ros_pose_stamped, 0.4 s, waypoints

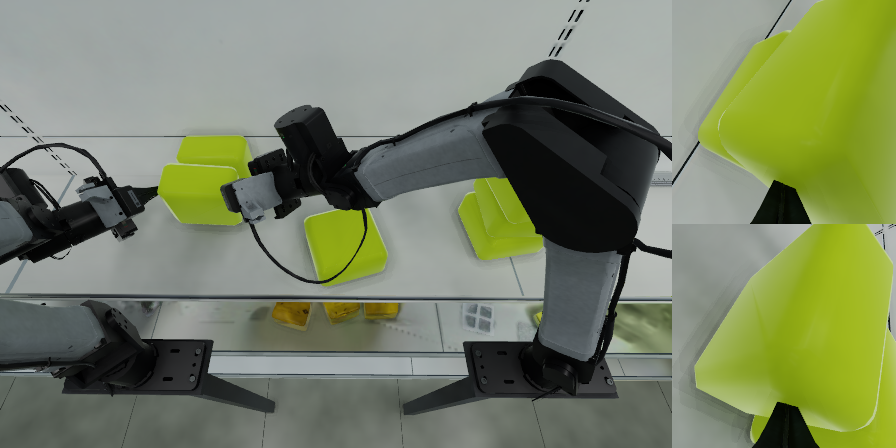R 272 166 106, 19 87 -46, 59 28 76, 0. L 265 311 116, 71 -66 -26, -64 -44 -63, 0. Camera -83 -3 565, 53 1 -85, 1 -100 -1
right_pose: {position: {x: 0.2721, y: 0.1660, z: 0.1064}, orientation: {x: -0.318, y: -0.794, z: -0.510, w: 0.086}}
right_gripper: {position: 0.0000}
left_pose: {position: {x: 0.2648, y: 0.3112, z: 0.1156}, orientation: {x: 0.591, y: -0.527, z: 0.610, w: 0.015}}
left_gripper: {position: 0.0000}

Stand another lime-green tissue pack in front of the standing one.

right_pose: {position: {x: 0.2672, y: 0.1716, z: 0.1235}, orientation: {x: -0.306, y: -0.789, z: -0.526, w: 0.088}}
left_pose: {position: {x: 0.2592, y: 0.2991, z: 0.1208}, orientation: {x: 0.571, y: -0.528, z: 0.627, w: 0.037}}
